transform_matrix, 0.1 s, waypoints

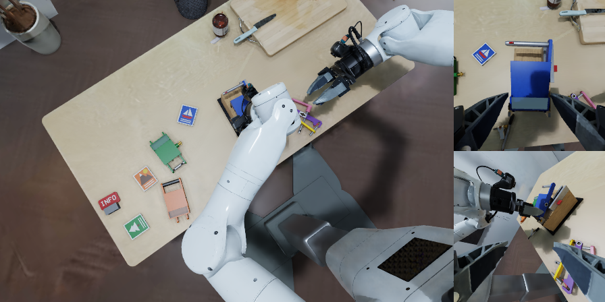R 411 -151 172, -4 91 -42, 51 -34 -79, 78. L 478 21 109, 31 -1 -95, -2 -100 1, 76. Camera 304 207 903, 14 -9 -99, -52 -85 0
right matrix: 0.857 0.513 -0.043 0.411 0.249 -0.341 0.906 -0.151 0.451 -0.788 -0.420 0.172; gripper: 0.078
left matrix: 0.951 -0.019 0.309 0.478 -0.015 -1.000 -0.015 0.021 0.309 0.009 -0.951 0.109; gripper: 0.076

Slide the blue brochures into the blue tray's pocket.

right matrix: 0.855 0.517 -0.052 0.411 0.252 -0.326 0.911 -0.150 0.454 -0.792 -0.409 0.173; gripper: 0.079
left matrix: 0.948 -0.019 0.318 0.478 -0.018 -1.000 -0.007 0.035 0.318 0.001 -0.948 0.141; gripper: 0.077
